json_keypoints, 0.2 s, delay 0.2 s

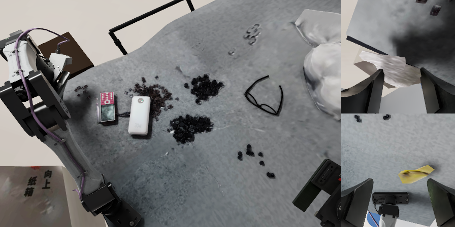R 274 -223 313, 46 -1 -89, 0 -100 1, 87. L 137 592 61, 5 1 -100, 30 -95 1, 56. Camera 69 -4 814, 34 26 -90, 62 -79 0
{"right": {"points": [218.9, -222.6, 419.6, 273.6, -169.8, 312.4, 274.1, -276.8, 313.4]}, "left": {"points": [130.1, 591.1, 180.5, 148.2, 555.5, 61.1, 125.1, 627.9, 60.2]}}

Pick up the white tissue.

{"right": {"points": [218.8, -222.6, 419.6, 273.6, -169.8, 312.5, 274.0, -276.8, 313.5]}, "left": {"points": [164.9, 580.4, 145.4, 186.1, 547.9, 26.6, 151.8, 608.6, 24.4]}}
